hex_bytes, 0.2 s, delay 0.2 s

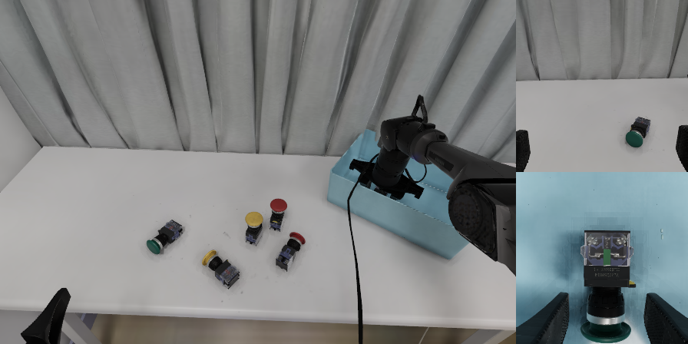R 308 522 516, 14 96 22, 81 1 -59, 51. L -287 369 174, 5 13 99, 100 -1 -5, 101. Camera 567, 1 66 75, 100 -2 0

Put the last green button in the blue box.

7716C95A38E088D6727BE800800800800800800000
